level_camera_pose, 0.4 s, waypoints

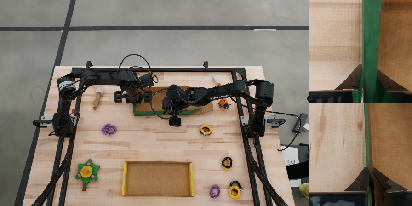R 43 1003 397, -58 81 0, -1 0 100, 2. L -118 1016 456, 1 100 -1, 100 -1 2, 8. Camera 1047, -1 91 41, 100 1 0
R511751349442581500499500600002 L470754364501600499600499502008

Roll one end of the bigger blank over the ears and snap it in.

R511751349442582499498500600016 L471754364501600499600499502000
